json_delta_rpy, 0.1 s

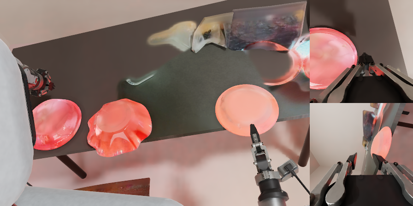R 424 -209 84, 97 23 2, 6 -14 -99, 50. L 586 481 98, 48 16 -86, 87 -22 44, 0. Camera -6 -190 844, 55 29 -79, 16 -96 -24

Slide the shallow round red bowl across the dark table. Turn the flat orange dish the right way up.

{"right": {"position": {"x": -2.0, "y": 0.0, "z": -9.5}, "rotation": {"roll": 0.5, "pitch": -0.2, "yaw": -0.1}}, "left": {"position": {"x": 0.4, "y": 3.4, "z": -1.8}, "rotation": {"roll": -0.2, "pitch": -0.1, "yaw": 0.2}}}
